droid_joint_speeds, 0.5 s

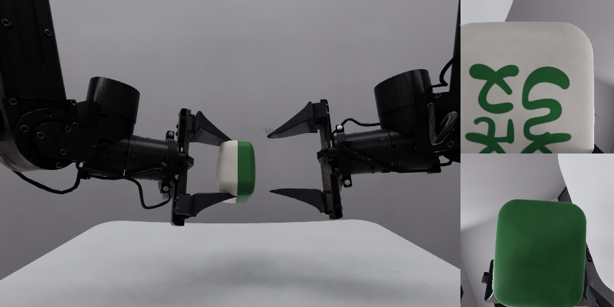R joints 17 110 28 72 -50 98, 333 -74 175, 40 91 -13, -34 2 -94, 87. L joints -29 115 34 70 36 -101, 330 -1 166, 40 -90 -16, 37 0 93, 78. Camera -39 -6 203, 100 1 -3, 1 -100 -1

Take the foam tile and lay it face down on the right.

[0.00, 0.00, 0.00, 0.00, 0.00, 0.00, 0.00, 0.00, 0.01, -0.01, 0.02, 0.00, 0.00, 0.18]
